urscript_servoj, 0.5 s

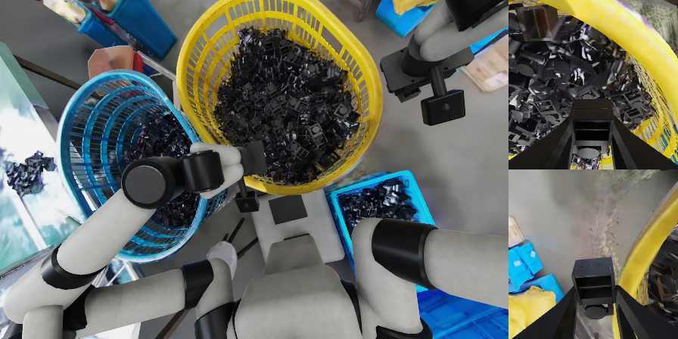R joints 4 141 29 -108 8 -80 -64, 363 -357 850, -8 -29 -95, 6 95 -30, 31. L joints 33 143 98 -126 35 -34 -74, 327 10 836, 19 -7 -98, 16 99 -4, 29. Camera 247 -67 1256, 11 18 -98, -29 -94 -20
servoj([0.0654, 2.4694, 0.5104, -1.8839, 0.1461, -1.3886, -1.1186]) # right
rq_move(167) # right
servoj([0.5735, 2.4899, 1.7159, -2.1972, 0.6174, -0.5988, -1.2949]) # left
rq_move(172) # left

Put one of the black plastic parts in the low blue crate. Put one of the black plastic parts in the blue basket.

servoj([-0.1603, 2.2427, -0.0499, -2.1342, -0.1695, -1.1462, -1.0995]) # right
rq_move(255) # right
servoj([0.5820, 2.1204, 1.6269, -2.1675, 0.5667, -0.8568, -1.4245]) # left
rq_move(255) # left
